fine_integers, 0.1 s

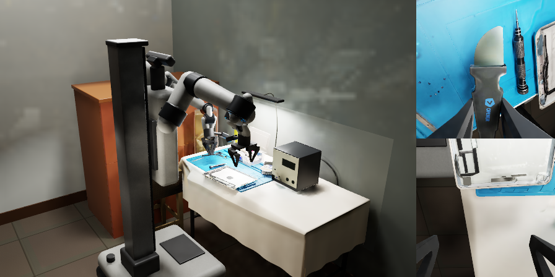R 309 -182 145, 1 -1 -100, 100 0 1, 89. L 382 173 53, -13 -37 -92, -23 -89 39, 26. Camera -731 -1366 832, 54 77 -34, 81 -58 0
30943,-18154,14522,22162,22068,-40,8925,38249,17333,5332,27237,-3579,-1179,2601

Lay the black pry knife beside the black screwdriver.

30943,-18158,14522,22163,22067,-41,8910,37879,17313,3977,27752,-1988,-1027,2024
